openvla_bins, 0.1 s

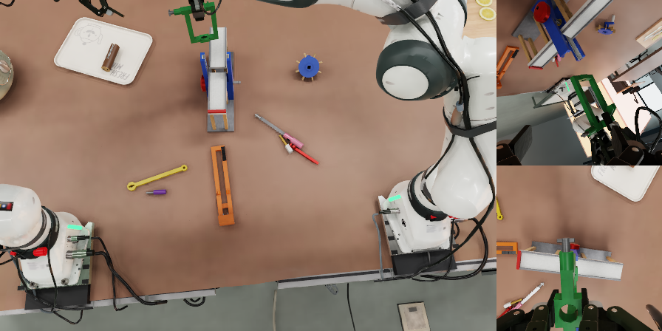R -122 -375 879, -1 27 96, -18 -95 26, 29. L -288 -412 900, 85 45 26, 50 -85 -18, 89. Camera 1088, -1 -33 -94

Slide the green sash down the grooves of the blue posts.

129 129 132 127 130 133 0 128 128 128 128 128 128 255
